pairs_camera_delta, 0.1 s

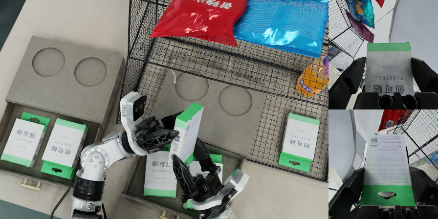R 38 77 742, -42 -89 -20, 46 -39 80, 71. L 32 26 721, 77 -28 -57, -45 39 -80, 71. Camera 934, 0 -35 -94

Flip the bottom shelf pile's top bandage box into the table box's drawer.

R: position x=+0 y=+0 z=+0 grip=+11 | L: rotation rx=+0.0 ry=+0.1 rz=+0.0 grip=-6
